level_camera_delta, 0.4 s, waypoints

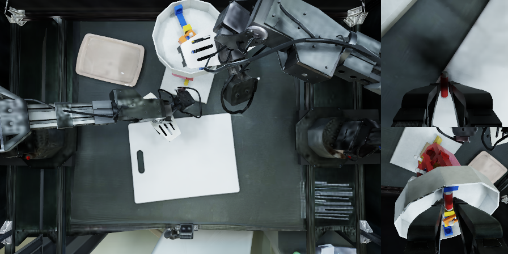R 28 442 178, -29 95 14, -90 -22 -38, 10. L -100 681 34, -9 99 -8, 59 -1 -80, 11. Camera 701, 1 100 3, 100 -1 0

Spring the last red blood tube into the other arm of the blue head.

R499502498506501499490 L500500500500500500489
